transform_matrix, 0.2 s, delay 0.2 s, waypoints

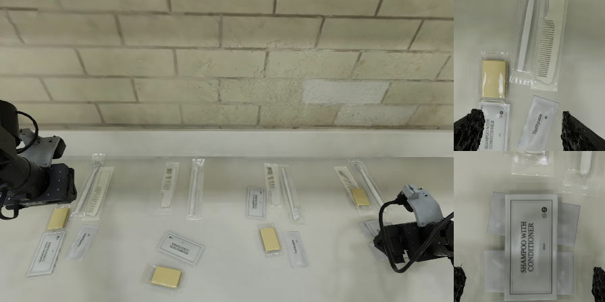R 262 -357 41, 44 7 -89, 15 -99 -1, 94. L 325 352 114, 39 6 -92, 14 -99 -1, 58. Camera 3 33 548, 73 -4 -69, -3 -100 3
right matrix: 0.884 0.147 0.444 0.262 0.129 -0.989 0.071 -0.357 0.450 -0.005 -0.893 0.041; gripper: 0.094
left matrix: 0.910 0.144 0.389 0.325 0.129 -0.990 0.064 0.352 0.394 -0.008 -0.919 0.114; gripper: 0.058

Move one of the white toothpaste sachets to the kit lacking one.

right matrix: 0.888 0.140 0.439 0.262 0.122 -0.990 0.070 -0.357 0.444 -0.009 -0.896 0.041
left matrix: 0.900 0.062 0.432 0.336 0.055 -0.998 0.029 0.396 0.433 -0.003 -0.901 0.079
